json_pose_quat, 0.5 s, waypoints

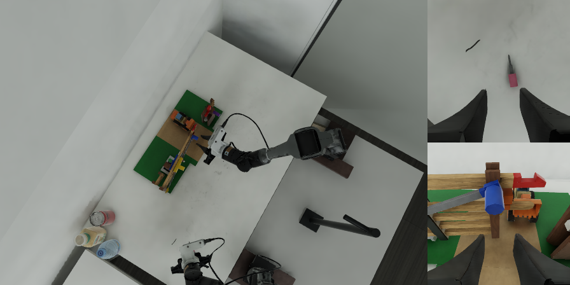R 448 -47 73, 88 1 -48, 0 -100 -1, 30. L 263 358 69, 23 -12 -97, -69 -72 -8, 34. Camera 291 131 1440, 8 -14 -99, -86 -50 0
{"right": {"position": [0.448, -0.047, 0.073], "rotation": [0.006, -0.861, 0.001, -0.509], "gripper": 0.030}, "left": {"position": [0.263, 0.358, 0.069], "rotation": [0.011, 0.918, -0.375, 0.129], "gripper": 0.034}}

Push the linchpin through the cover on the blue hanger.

{"right": {"rotation": [0.006, -0.861, 0.001, -0.508]}, "left": {"position": [0.258, 0.348, 0.053], "rotation": [0.047, 0.926, -0.355, 0.122], "gripper": 0.035}}
